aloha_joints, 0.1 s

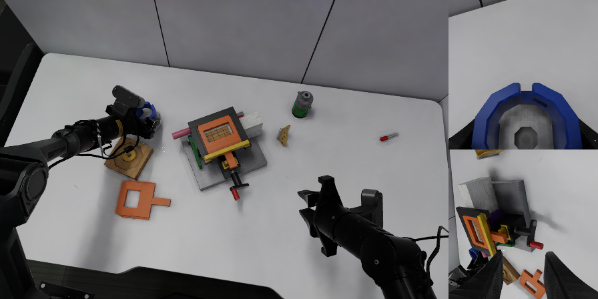R joints 16 70 -46 24 38 67, 284 -178 216, 48 39 -79, -77 -24 -59, 31. L joints -1 124 -67 65 -19 -47, 507 240 34, 65 -29 -70, -40 -92 0, 62. Camera 101 -46 870, 38 6 -92, 16 -99 0
[-0.025, 2.171, -1.169, 1.132, -0.327, -0.819, 0.62, 0.280, 1.218, -0.805, 0.427, 0.672, 1.176, 0.31]

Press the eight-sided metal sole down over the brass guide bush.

[-0.023, 2.175, -1.159, 1.120, -0.331, -0.807, 0.20, 0.280, 1.218, -0.805, 0.426, 0.672, 1.176, 0.31]
